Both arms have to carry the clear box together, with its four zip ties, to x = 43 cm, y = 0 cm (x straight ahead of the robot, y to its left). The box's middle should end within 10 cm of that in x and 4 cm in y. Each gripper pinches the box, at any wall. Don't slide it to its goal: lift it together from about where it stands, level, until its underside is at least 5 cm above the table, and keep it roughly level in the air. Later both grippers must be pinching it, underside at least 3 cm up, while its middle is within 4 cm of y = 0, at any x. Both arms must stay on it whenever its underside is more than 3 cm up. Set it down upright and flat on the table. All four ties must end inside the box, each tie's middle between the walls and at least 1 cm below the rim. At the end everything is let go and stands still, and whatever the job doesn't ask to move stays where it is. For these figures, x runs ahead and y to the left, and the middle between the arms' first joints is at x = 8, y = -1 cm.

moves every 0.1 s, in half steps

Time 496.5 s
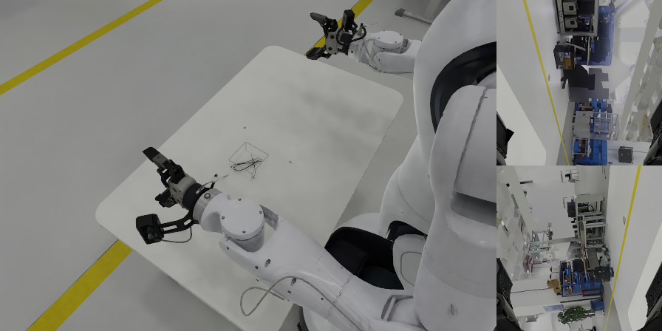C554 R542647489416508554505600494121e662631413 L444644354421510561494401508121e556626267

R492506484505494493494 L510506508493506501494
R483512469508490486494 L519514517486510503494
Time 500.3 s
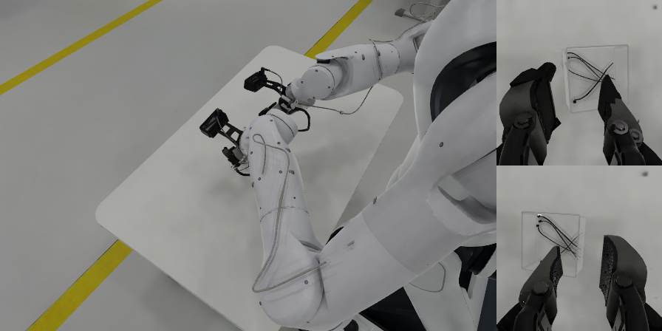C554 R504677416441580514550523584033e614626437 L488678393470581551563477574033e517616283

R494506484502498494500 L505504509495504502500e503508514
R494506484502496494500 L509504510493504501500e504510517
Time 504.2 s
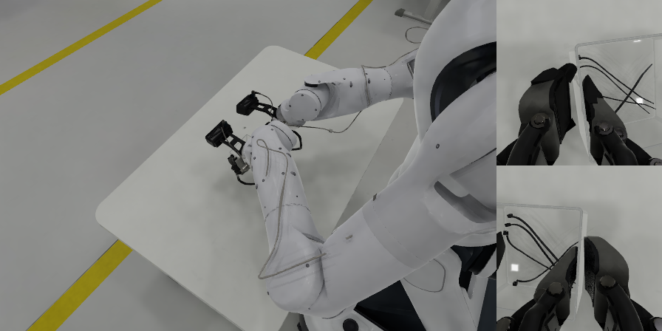C554 R501689410446583513549518586004e611633420 L489690393470584546566483573004e519620287

R492440503e502500501 L493440506
R497468501e504504491 L497468503
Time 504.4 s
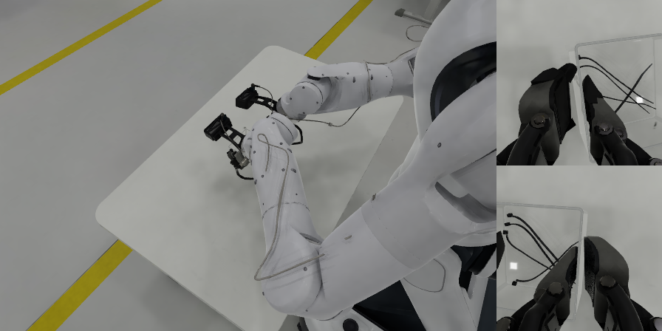C554 R501684410446583514548517586004e611633421 L489685393470583547566483573004e518618286

R496486500 L497486503
hold
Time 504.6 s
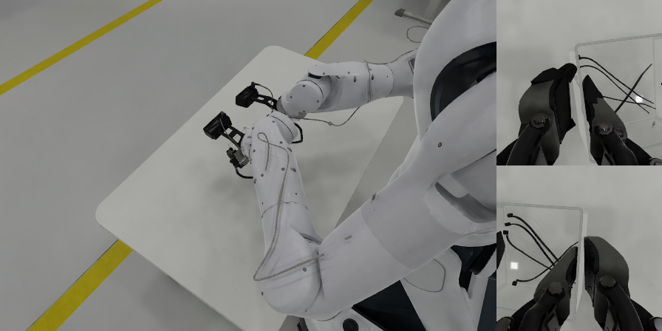C554 R501684410446583514548518586004e611633421 L489684393470583547566483573004e518618286

hold
R498496499
R498496499
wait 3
R518498499 L518498499
R535498499 L536500497
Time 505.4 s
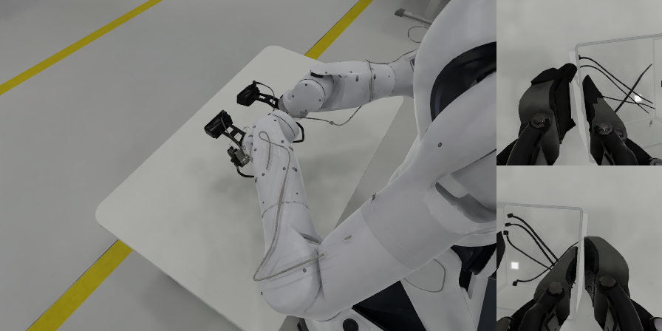C554 R503683410445582514548518586004e613633421 L490683393470583547566483573004e518618286

R558504496 L560504497
R571504495e572518489 L573504496
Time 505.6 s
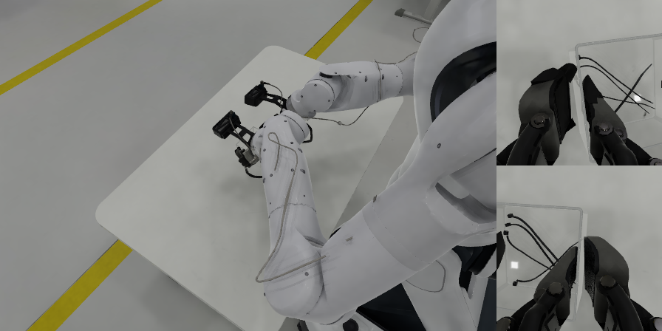C554 R508683410445582514548518586004e618634421 L496683393470583547566483573004e519619285

R554504496e557516478 L555504499
R554504496 L553504498e530520495
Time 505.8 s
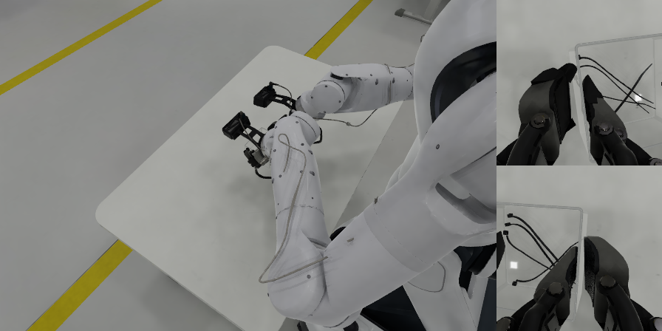C554 R514683410445582514548518586004e625636420 L502684393470583547566483573004e521620285

R564502496 L564502498e539524495
R569518496 L571518497
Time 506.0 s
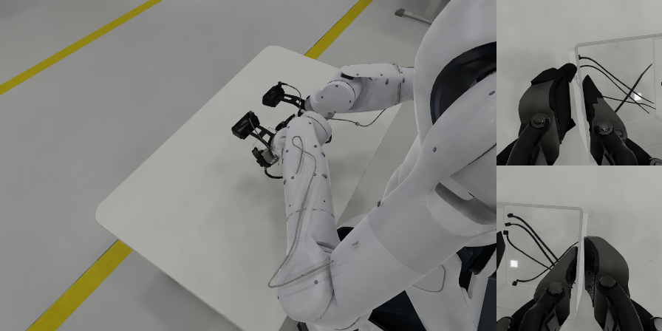C554 R518683409445582514548518586004e629636420 L506683393470583547566483573004e524622284

R562530496e569508468 L564530496
R545544497e555508456 L546546498
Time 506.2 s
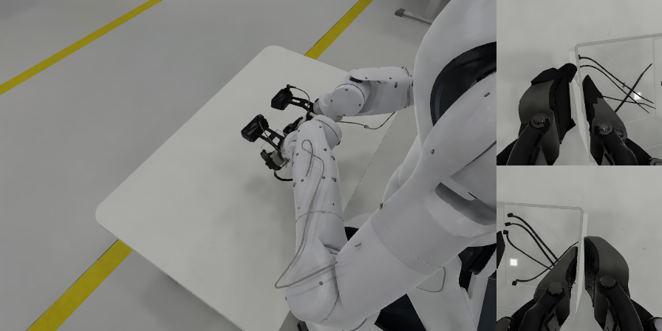C554 R525686409445582514547517586004e636637417 L513687392470583547566483573004e528624284

R530552495 L531552498e548524500
R517538496 L516538498e543520501
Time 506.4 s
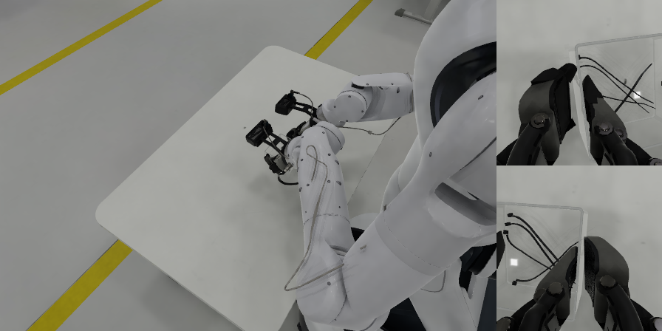C554 R528691409445582514548517586004e639637414 L515692392470583547567483573004e532626284

R509532495 L510532498
R501530498 L503532499
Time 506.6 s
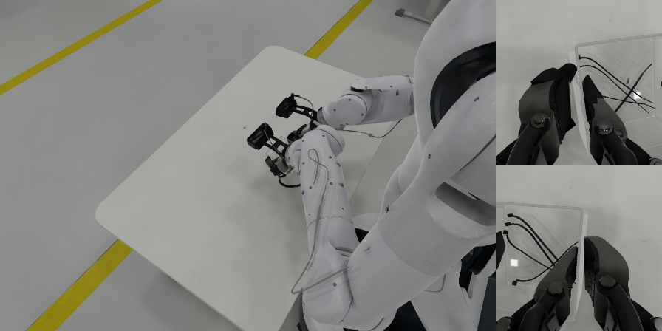C554 R528693409445582514548517586004e640637414 L516693392470583547566483573004e534627284

R502530496e504504474 L503532497
R502518496e504504476 L503518497
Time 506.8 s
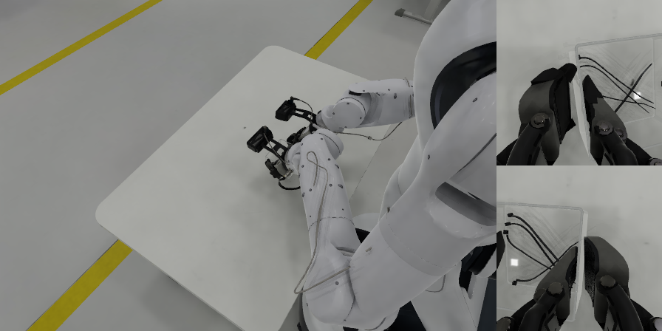C554 R528696409445582514548517586004e640638411 L516697392470583547566483573004e536628285

R502516496 L503516499e526510500
R501516498 L502516501e532512502
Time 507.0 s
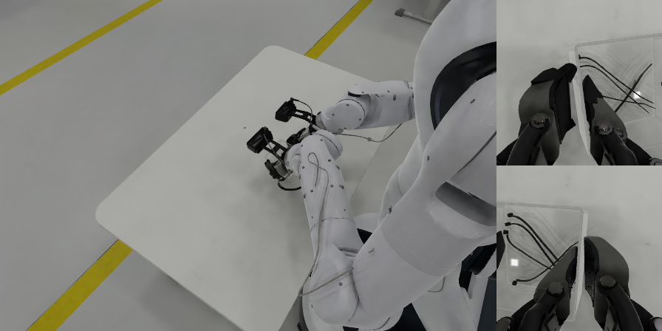C554 R528697409445582514548517586004e640638410 L515697392470583547567483573004e537629285

R503520497 L505520498
R502516496 L503518497
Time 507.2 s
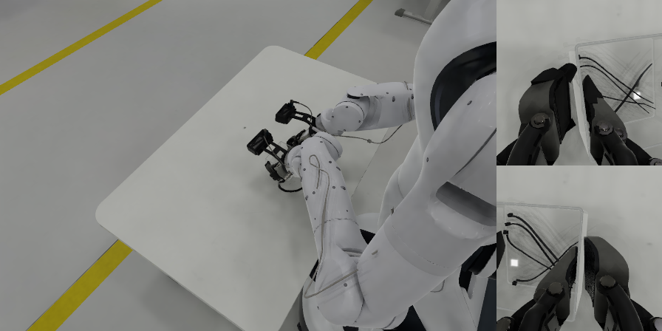C554 R528699409445582514548517586004e640638410 L516700392470583547566483573004e539630285

R501516498 L503516499
R501516498 L503518499
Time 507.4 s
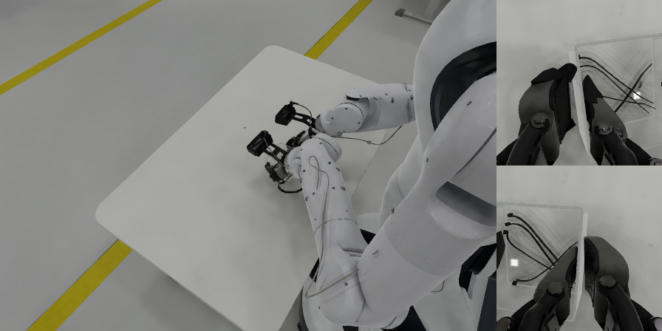C554 R528700409445582514548517586004e640638409 L516701392470583547566483573004e540630285

R501512498 L503512499
R501506498 L503506499e515506500
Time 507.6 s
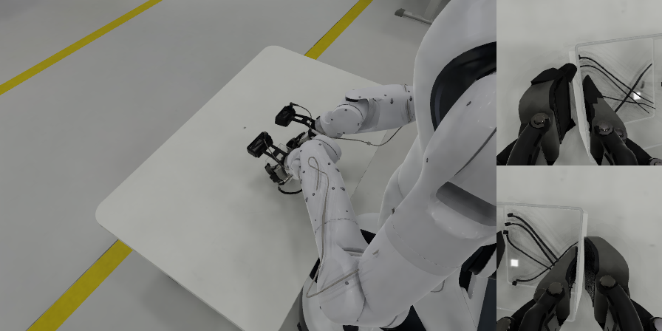C554 R528701409445582514548517586004e640638409 L516702392470583547566483573004e541630286

Le515504500
L503504499
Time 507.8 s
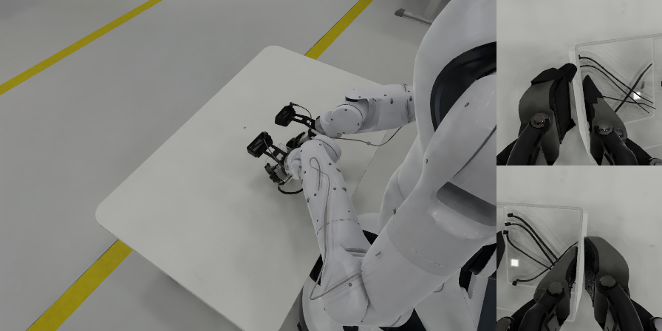C554 R528701409445582514548517586004e640638409 L516702392470583547566483573004e542630286

L503502499
hold
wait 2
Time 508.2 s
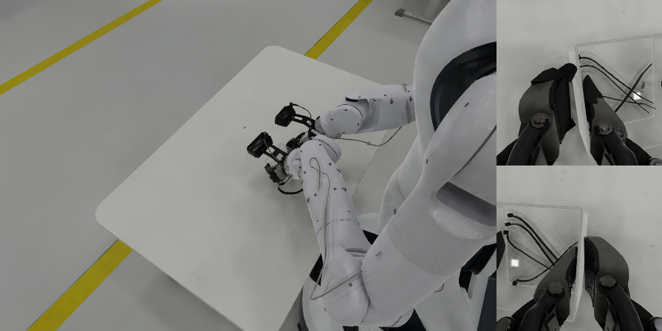C554 R528701409445582514548518586004e640638409 L516702392470583547566483573004e542630286

R501500498500500500526 L502502501500500500526
R500498500500500500526 L502500501500500500526
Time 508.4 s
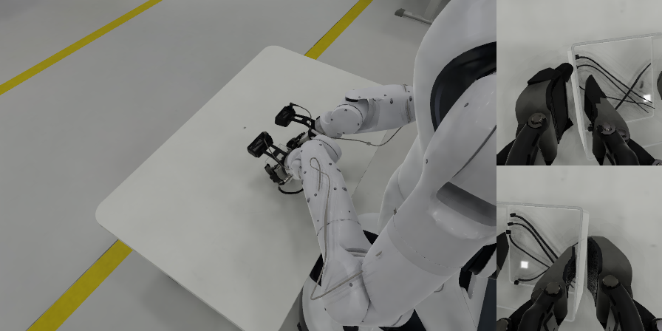C554 R528701409445583514548518586017e640638409 L516702392470583547566482573017e542630286

R500494500500500500520 L501494498500500500519
R500488500502500501505 L499490497
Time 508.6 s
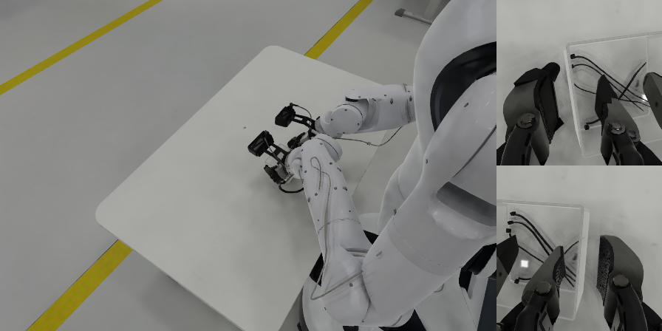C554 R528701409445583513548518586028e640638409 L517701393471583548566482572028e542630285

R499452502 L495460496
R501422503 L495428496
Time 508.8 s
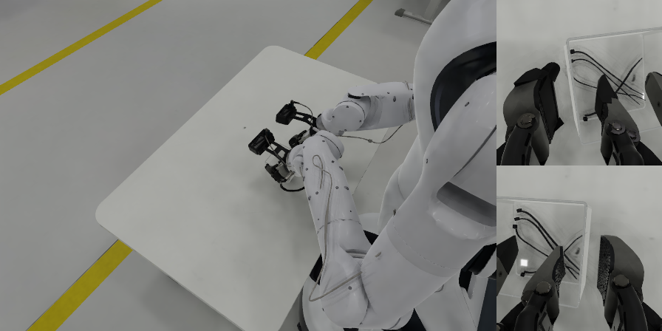C554 R529696408446583513548517586029e640638410 L517696392471584547566482573028e541630285

R494404504 L493406501e489494489
R493400506 L493406501e493496495
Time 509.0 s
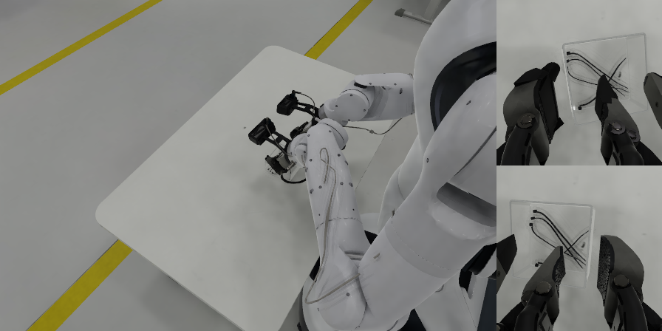C554 R529689408446583513548517586029e640638412 L517689392471584547567483572028e539629284

R493436506e497500501 L494444500
R496474505e502502490 L493482501
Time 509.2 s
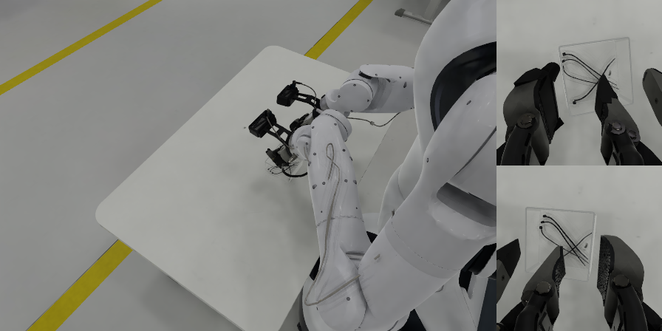C554 R528681409445582514547517586029e639637413 L517682393471583548567482572028e539629283

R502498501 L493502497
L493502497
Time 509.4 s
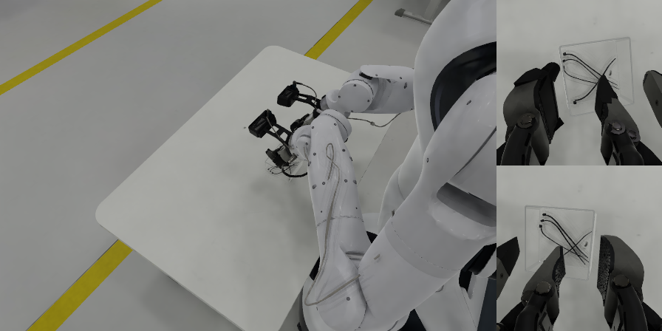C554 R528682409445582514548517586029e640638412 L517682393471583547567482572028e539629283

L493500497
L493500497
L494500498
L496500498
L496500498
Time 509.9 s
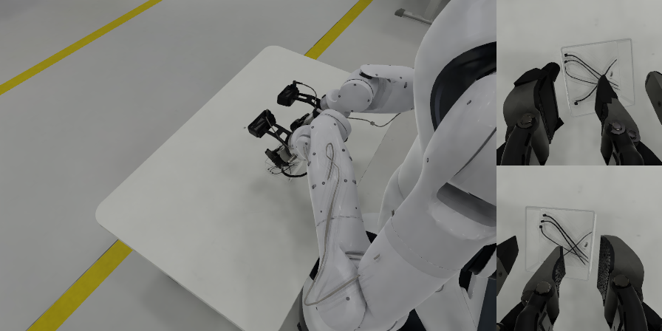C554 R528681409445582514548517586029e640638412 L517682393471583547566482573028e539629284

hold
hold
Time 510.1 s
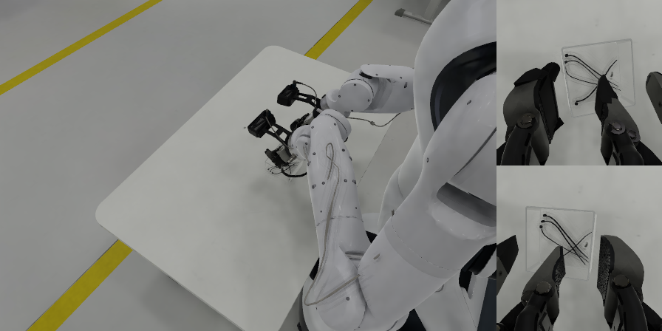C554 R528681409445582514548517586029e640638412 L516682393471583547566482573028e539629284

hold
hold
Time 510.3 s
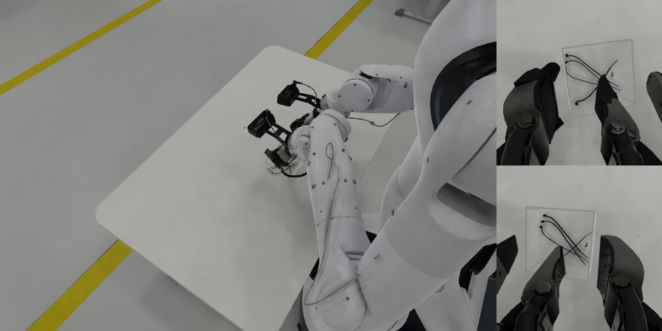C554 R528681409445582514548517586029e640638412 L516682392471583547566482573028e539629283

hold
hold
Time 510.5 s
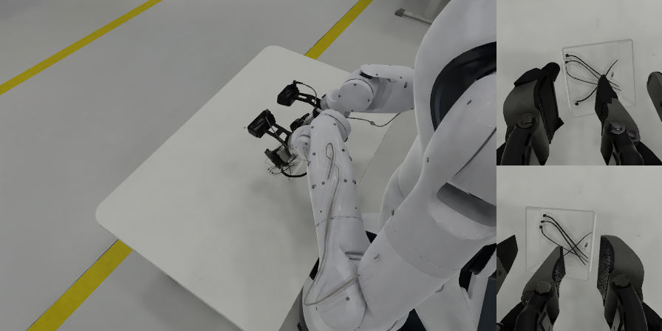C554 R528681409445582514548517586029e640638412 L516682392471583547566482573028e539629283

hold
hold
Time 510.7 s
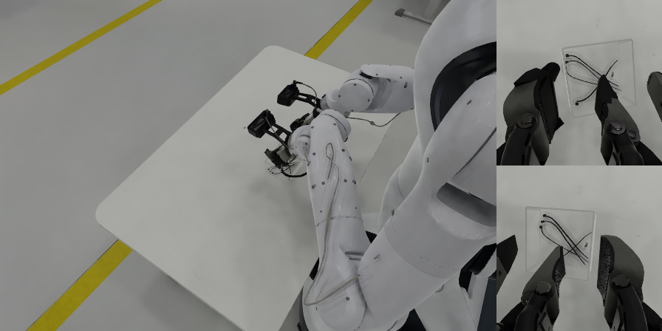C554 R528681409445582514548517586029e640638412 L516682392470583547566482573028e539629283

hold
hold
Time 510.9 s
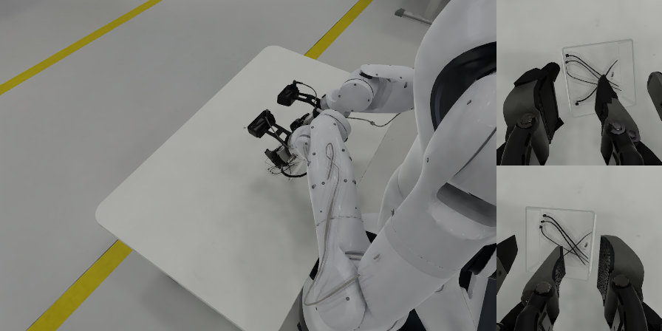C554 R528681409445582514548517586029e640638412 L516682392470583547566482573028e539629283

hold
hold
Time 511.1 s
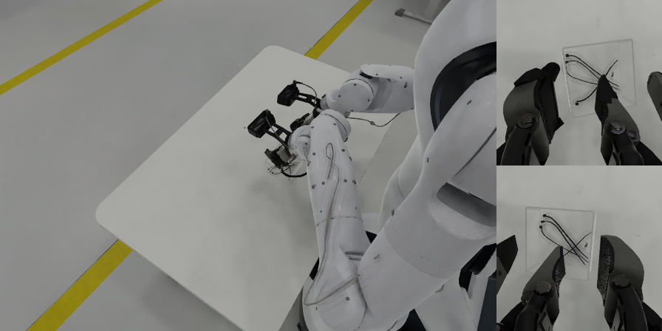C554 R528681409445582514548517586029e640638412 L516682392471583547566482573028e539629283

done
